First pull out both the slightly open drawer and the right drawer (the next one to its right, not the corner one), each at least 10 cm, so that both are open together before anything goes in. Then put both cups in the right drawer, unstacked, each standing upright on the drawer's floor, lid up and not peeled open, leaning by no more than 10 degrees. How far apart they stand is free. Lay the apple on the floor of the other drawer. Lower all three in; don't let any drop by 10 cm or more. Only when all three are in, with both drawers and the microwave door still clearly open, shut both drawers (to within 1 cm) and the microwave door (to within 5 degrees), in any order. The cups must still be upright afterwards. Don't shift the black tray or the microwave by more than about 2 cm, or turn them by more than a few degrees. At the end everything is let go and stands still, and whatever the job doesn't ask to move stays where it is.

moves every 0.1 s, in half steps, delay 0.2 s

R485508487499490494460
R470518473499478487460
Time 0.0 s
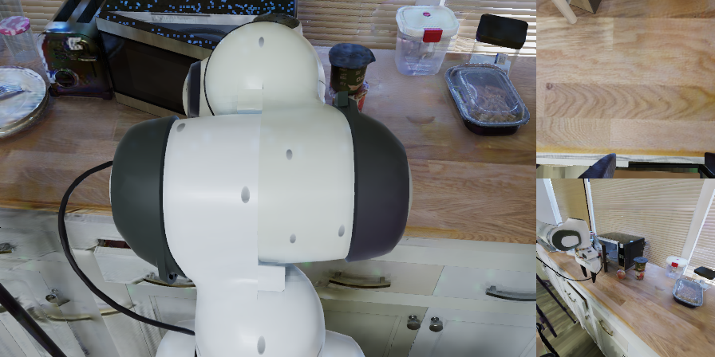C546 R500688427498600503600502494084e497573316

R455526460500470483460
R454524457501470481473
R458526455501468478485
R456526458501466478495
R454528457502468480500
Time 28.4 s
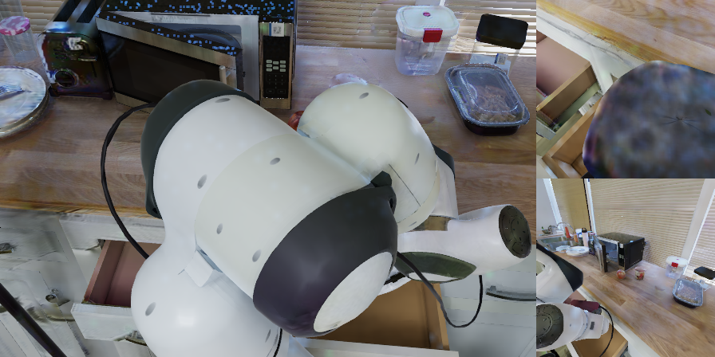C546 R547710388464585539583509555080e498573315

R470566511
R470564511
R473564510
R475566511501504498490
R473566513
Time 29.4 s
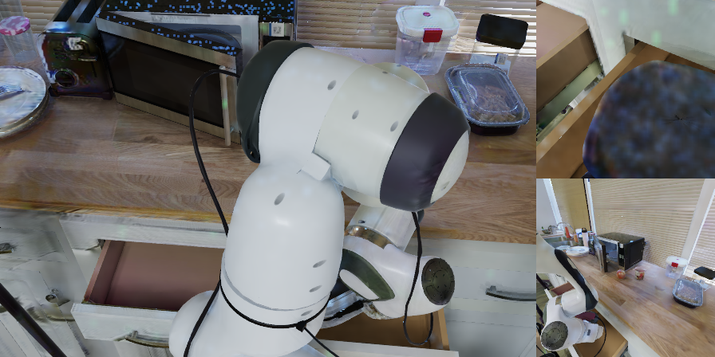C546 R531743392466585541585509552080e517580344

R500522517
R498524513
R499524504
R503508502
R503500502
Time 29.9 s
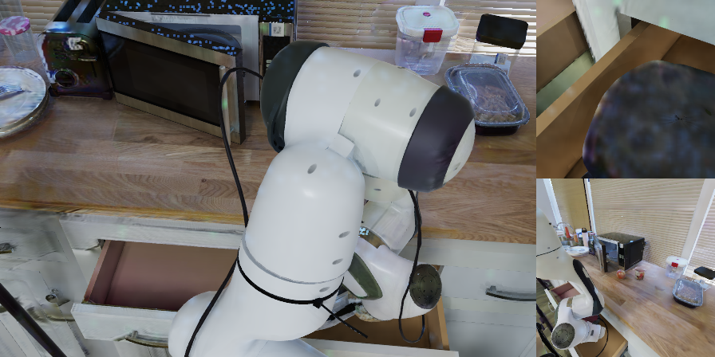C546 R530751395466585540585509552080e523586354

R500500500501502498514
R500500500501502498505
R509496484487498491500
R518492471471496482500
R523460462470498483500
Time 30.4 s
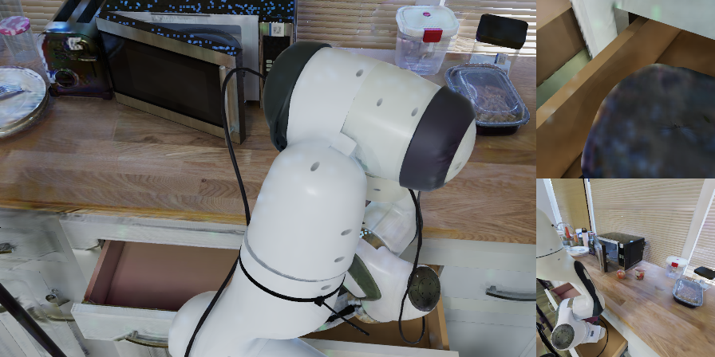C546 R531752395468586540585508552083e522586354

R519436457478498489500
R526404457489500495500
R525388469
R510410490497500500500
R505444494
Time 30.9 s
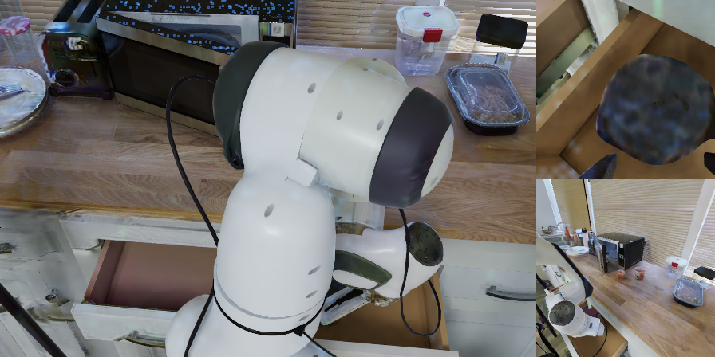C546 R537737387478595523585507552084e511577340

R504486498
hold
hold
hold
hold
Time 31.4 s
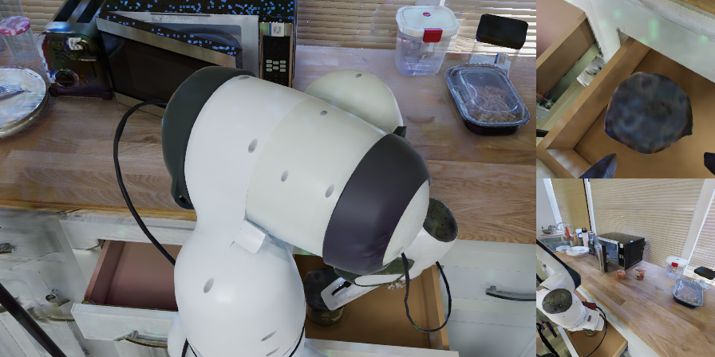C546 R539727386477595522585508552084e502573323

R504468515490496500500
R508434530482492502500
R515400551475490504500
R517396554475488507500
R523424564482492504500
R523448571492496504500
R519474566502498504500
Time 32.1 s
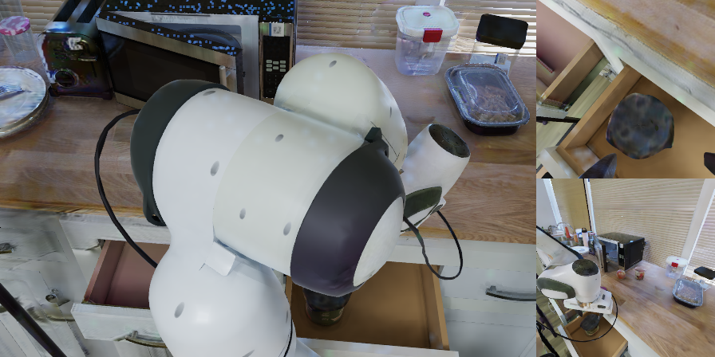C546 R541708396474596505580519556084e498573319

R519480566505500504500
R519478566508500503500
R518484567509500504500
R520488568512502504500
R521492570512502504500
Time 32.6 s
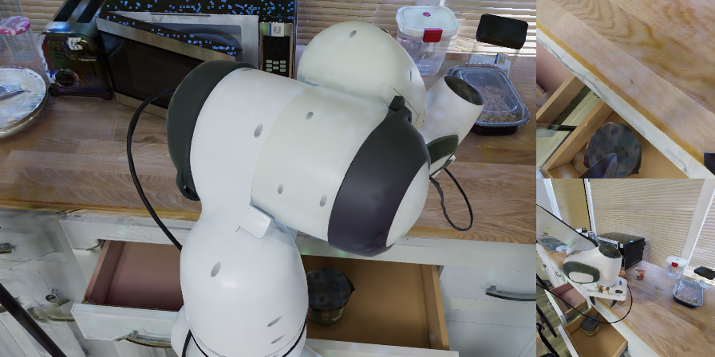C546 R546701413471595507579520558084e504574328

R518492570510502503500
R520492571512502504500
R520492571513502502500
R521492570513502502500
R520490571512502504500
